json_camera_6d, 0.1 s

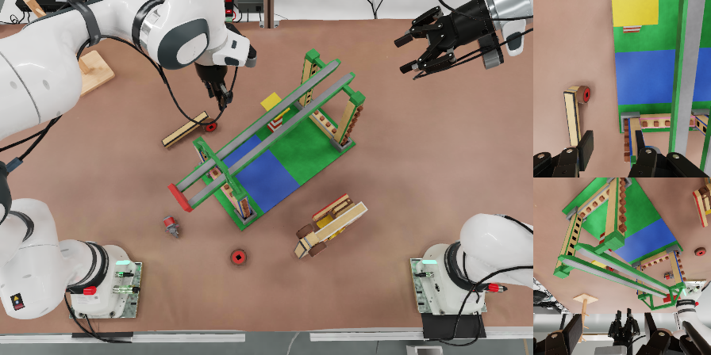R 307 -278 729, -74 25 62, 3 94 -35, 70. L -133 -212 867, -3 39 92, 59 75 -30, 47. Camera 1036, -1 -35 -94
{"right": {"position": [0.307, -0.278, 0.729], "rotation": [0.673, 0.236, 0.701, 0.030, 0.938, -0.345], "gripper": 0.070}, "left": {"position": [-0.133, -0.212, 0.867], "rotation": [0.808, -0.531, 0.254, 0.588, 0.750, -0.304], "gripper": 0.047}}

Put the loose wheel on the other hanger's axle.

{"right": {"position": [0.293, -0.284, 0.730], "rotation": [0.702, 0.087, 0.707, 0.151, 0.952, -0.267], "gripper": 0.071}, "left": {"position": [-0.143, -0.233, 0.894], "rotation": [0.832, -0.463, 0.307, 0.551, 0.753, -0.360], "gripper": 0.047}}
